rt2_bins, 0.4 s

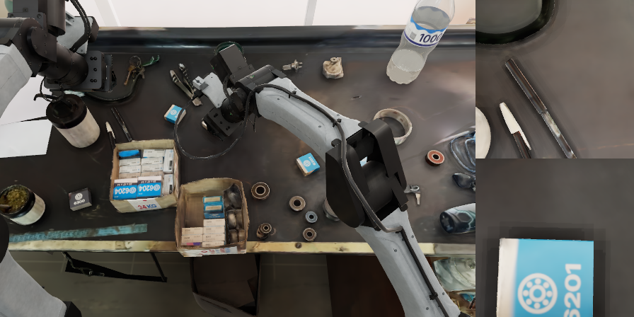R 480 71 32, 30 40 -87, 79 -61 -1, 63. L 461 307 201, 51 0 -86, -1 -100 0, 66. Camera -3 0 708, 49 3 -87, 2 -100 -3

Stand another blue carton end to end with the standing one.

0 132 132 120 128 127 126 90 128 128 128 128 128 128 82
